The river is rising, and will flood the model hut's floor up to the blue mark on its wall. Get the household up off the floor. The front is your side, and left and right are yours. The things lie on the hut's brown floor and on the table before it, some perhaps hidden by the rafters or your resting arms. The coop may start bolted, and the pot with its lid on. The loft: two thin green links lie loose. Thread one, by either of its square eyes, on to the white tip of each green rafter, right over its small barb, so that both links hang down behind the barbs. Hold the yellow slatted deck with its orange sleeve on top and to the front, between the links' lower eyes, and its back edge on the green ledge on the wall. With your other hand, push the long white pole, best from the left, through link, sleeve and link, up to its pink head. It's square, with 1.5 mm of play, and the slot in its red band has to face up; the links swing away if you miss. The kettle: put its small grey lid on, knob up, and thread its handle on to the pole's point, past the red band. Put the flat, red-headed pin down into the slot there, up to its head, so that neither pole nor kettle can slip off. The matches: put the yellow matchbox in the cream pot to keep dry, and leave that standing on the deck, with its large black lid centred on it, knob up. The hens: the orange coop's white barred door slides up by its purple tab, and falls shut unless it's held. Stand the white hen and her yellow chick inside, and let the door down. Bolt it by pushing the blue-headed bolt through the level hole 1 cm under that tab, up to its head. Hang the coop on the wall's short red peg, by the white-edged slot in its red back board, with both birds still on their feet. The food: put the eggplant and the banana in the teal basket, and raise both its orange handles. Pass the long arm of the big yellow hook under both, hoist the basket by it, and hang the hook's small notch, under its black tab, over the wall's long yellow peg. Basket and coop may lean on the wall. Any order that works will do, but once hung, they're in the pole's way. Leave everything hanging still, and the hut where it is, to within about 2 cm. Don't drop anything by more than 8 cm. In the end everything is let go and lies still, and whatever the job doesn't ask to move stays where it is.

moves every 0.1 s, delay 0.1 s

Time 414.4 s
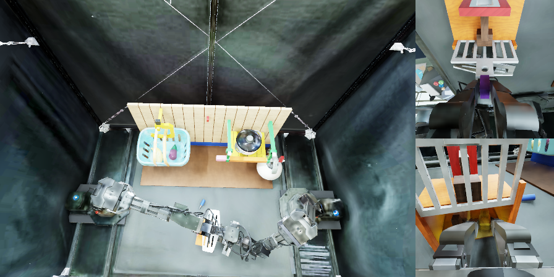C564 R513801278412525540459500409017 L520765270541591493520498598012

R499500502
R500500502
hold
hold
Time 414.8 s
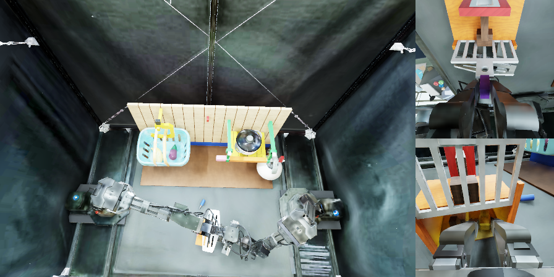C564 R513801278412525541458500409017 L520765270541591493520498598012

hold
R500500500500500500514
R500500500500500500509
R500500500500500500506
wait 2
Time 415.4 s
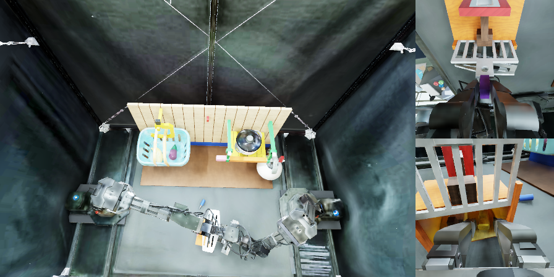C564 R513801279412525541457500410026 L520765270541591493520498598012

hold
R506499496
R511499494
R511499494
R514498492
R515496492
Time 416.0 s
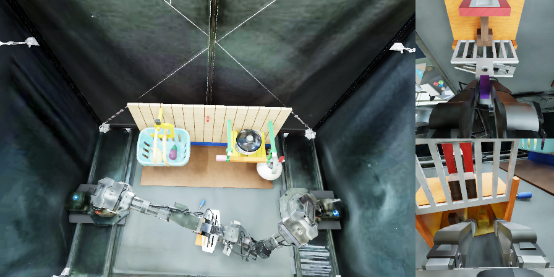C564 R515802278413526542457499410026 L520765270541591493520498598012

R514495492
R514493492
R516492492
R517491491
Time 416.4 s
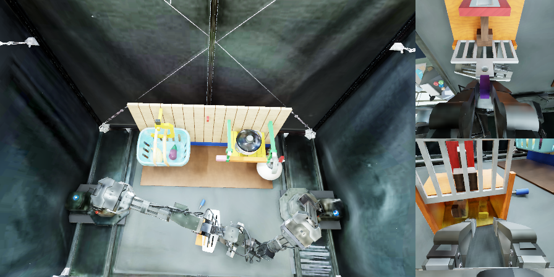C564 R519801276413526542457500410026 L520765270541591493520498598012

R517492491
R512493493
R511492495
R511492495
